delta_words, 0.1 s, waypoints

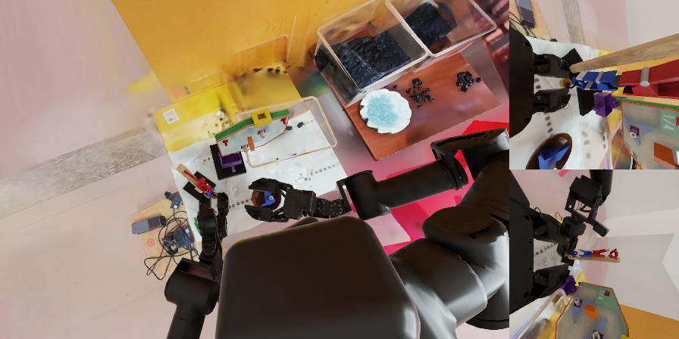R -12 729 117, -94 27 20, 19 -4 98, 49. L -137 852 140, -10 56 82, 99 0 13, 24. Camera 900, 1 96 27, 100 -1 0

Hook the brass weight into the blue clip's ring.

R right 0 tipaway 0 close 1 L left 1 tipaway 0 open 19
